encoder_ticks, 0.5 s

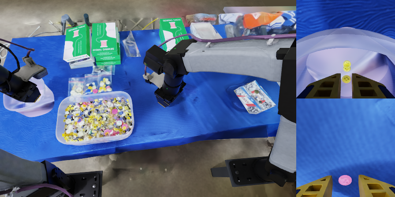R joints 45 122 86 -55 0 0, 275 -35 12, -1 -2 -100, 70 -71 1, 26. L joints 27 104 68 -51 5 57, 300 449 45, 8 -5 -100, -49 -87 0, 8. Camera 16 84 552, 44 -7 -89, -8 -100 4
2560,3434,3026,1421,2050,2050,26,2358,3235,2825,1469,2101,2693,8

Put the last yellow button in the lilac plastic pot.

2560,3433,3022,1425,2049,2051,5,2358,3234,2824,1469,2101,2693,23
